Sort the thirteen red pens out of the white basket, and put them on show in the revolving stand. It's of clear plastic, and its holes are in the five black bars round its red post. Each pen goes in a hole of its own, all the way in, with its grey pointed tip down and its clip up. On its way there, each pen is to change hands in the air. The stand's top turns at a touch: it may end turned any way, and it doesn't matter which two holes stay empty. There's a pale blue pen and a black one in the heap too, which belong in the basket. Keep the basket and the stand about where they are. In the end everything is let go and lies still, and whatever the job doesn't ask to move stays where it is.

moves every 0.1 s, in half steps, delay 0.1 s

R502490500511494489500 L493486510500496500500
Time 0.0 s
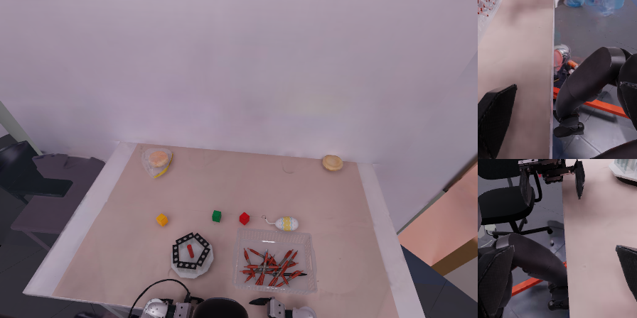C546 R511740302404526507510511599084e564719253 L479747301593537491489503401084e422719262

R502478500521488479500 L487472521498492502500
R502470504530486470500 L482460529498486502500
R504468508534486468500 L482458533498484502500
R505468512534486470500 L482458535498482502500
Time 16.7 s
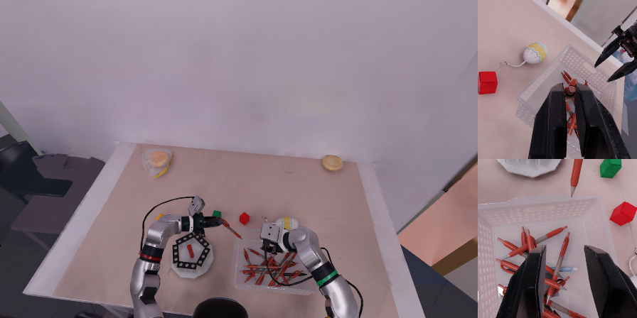C546 R523710350440576525523486596031e566679296 L489698365593528523534455418008e437691313

R519530487488494471500 L429498514506494544493
R519532487488494471500 L429502514506492542493
R519536487488494471500 L433506514506492542493
R519538485488492471500 L437508512506492542494
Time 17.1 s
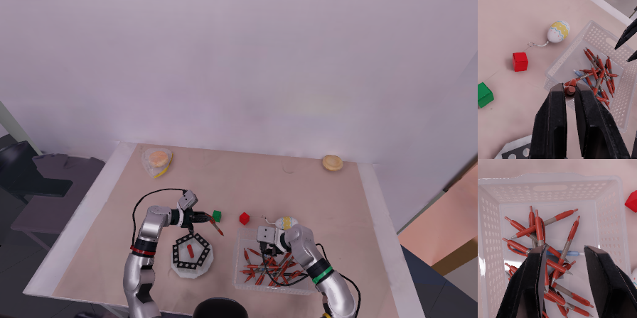C546 R524714348451586517515489598031e564677298 L478695367583548526544469416008e436682313

R516528491493496478500 L454506509504494530493
R516528491493496480500 L458510508506492528493
R513530489493496480500 L461512510508492528493
R514530491495496480500 L464508508508494528494
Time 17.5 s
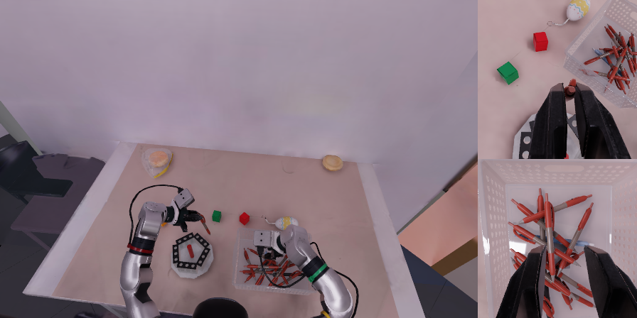C546 R525718345461591510509493599031e562676299 L471696368573562530551481416008e435678312

R514526493495498482500 L474508507505494524493
R514524493495498486500 L480508505505496518493
R514522495497500488500 L482508505505494516494
R512520495497500488500 L480508507505494516493
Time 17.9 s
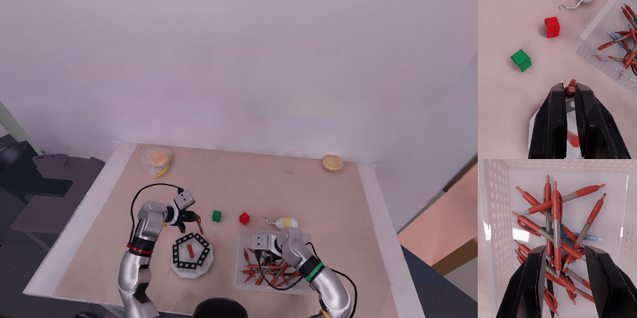C546 R526721343468594506506495600031e561677300 L468697368565569532552491415008e435677312

R512522493497500488500 L480510507503494516493
R512522493497498488500 L480508507505494514494
R512516497497500490500 L484502507505494510494
R512512501500502492500 L488500505502494506493
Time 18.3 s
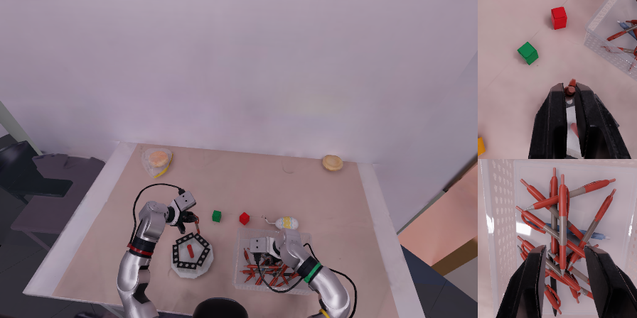C546 R527724342472596504504497600031e561677301 L466699369559573534553497415008e434677311

R510510501 L488502505500494504493
R510506503 L490500505
R510506503 L488500507
R510506503 L490498505
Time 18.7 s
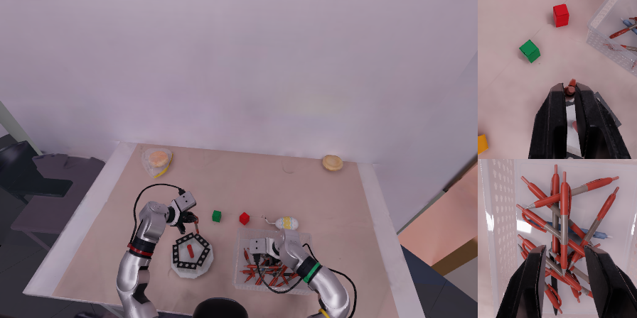C546 R527724342473596503503497600031e561677301 L466699369557574535554498416008e434677311

R508504502 L494498502
R506504502
R504502500
R502502500
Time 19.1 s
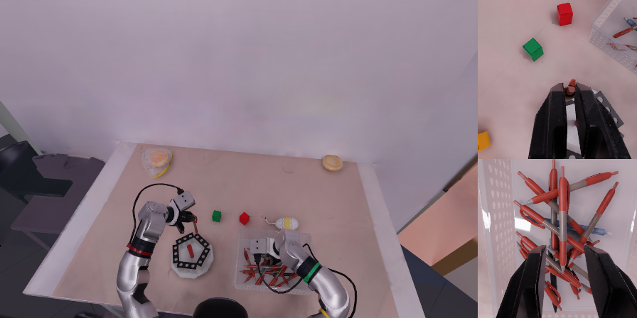C546 R528725342475597504504497600031e561677301 L465699369557574536555498417008e434677311

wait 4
R496524502496500498491 L502510500
R492546504494500494491 L506518498
R490560509494502492495 L506526498
R492554508496502492500 L506524498
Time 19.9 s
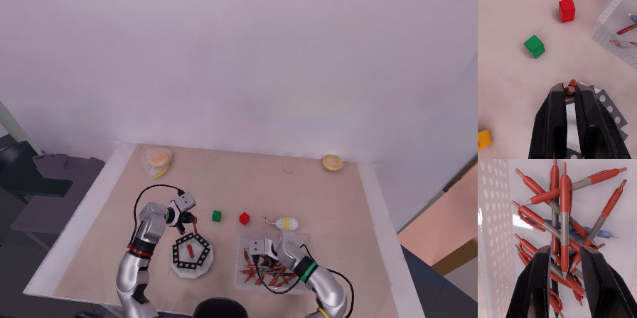C546 R527730342476597501504500600023e560679303 L465701369555575537556500417008e434678311

R498540508498502494500 L506516498
R498532504 L506510498
R496528502 L506508500
R492526500 L504508500
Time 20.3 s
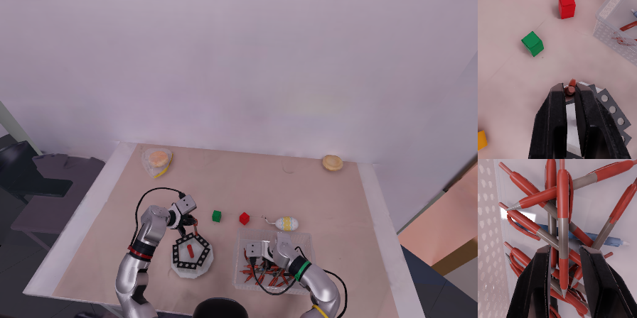C546 R526738343480598500506501600023e557683305 L465704369555575537556500417008e433680311

R492520502 L504506500
R494516502 L504506498
R494512500 L504504498
R494512500 L504504498
